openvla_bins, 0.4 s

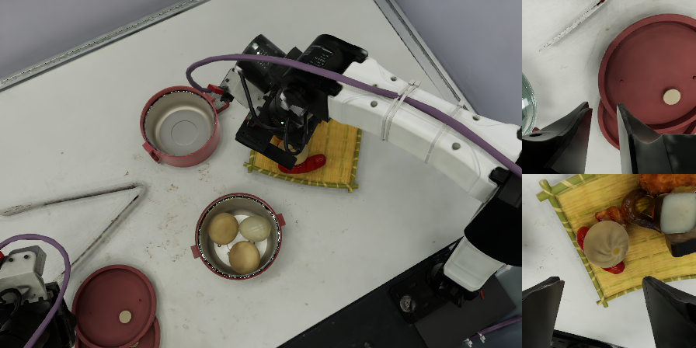R 54 -60 701, -16 15 98, 47 -86 21, 75. L -321 236 651, -9 -16 98, 98 -19 6, 24. Camera 775, 1 -27 -96

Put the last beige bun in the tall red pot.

131 125 135 126 128 136 220 128 128 128 128 128 128 68
